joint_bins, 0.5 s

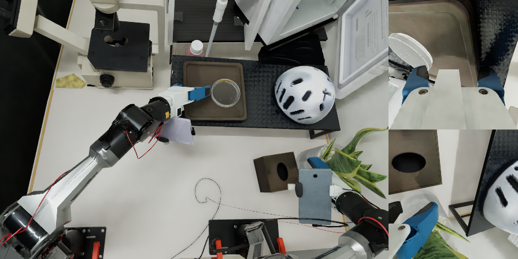R joints -73 66 -50 34 68 -39, 201 -476 135, 47 -6 -88, 88 12 46, 56. L joints -42 111 -95 -2 37 -76, 448 -97 184, 49 -52 -70, 25 85 -46, 75. Camera 152 -5 854, 24 -13 -96, -3 -99 13

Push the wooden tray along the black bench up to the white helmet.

130 129 127 127 128 131 100 129 128 129 127 127 129 134
